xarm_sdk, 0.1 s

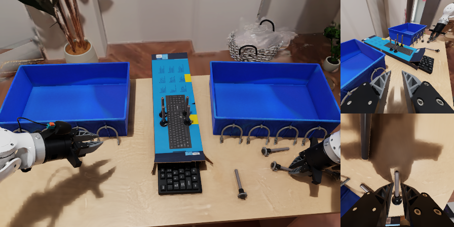R 480 -382 14, 11 39 -92, -97 26 0, 19. L 500 200 150, 50 -69 -52, -81 -59 0, 22. Camera 81 -5 796, 62 0 -78, 0 -100 0
right.set_servo_cartesian([479.5, -382.1, 14.1, -179.7, 23.6, -105.1])
right.set_gripper_position(190)
left.set_servo_cartesian([499.9, 200.0, 150.5, 179.6, -58.5, -53.4])
left.set_gripper_position(227)

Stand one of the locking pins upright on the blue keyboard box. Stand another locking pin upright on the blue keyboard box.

right.set_servo_cartesian([479.6, -384.2, 13.0, -180.3, 23.5, -105.3])
right.set_gripper_position(0)
left.set_servo_cartesian([499.8, 199.9, 150.4, 179.7, -58.5, -53.6])
left.set_gripper_position(232)
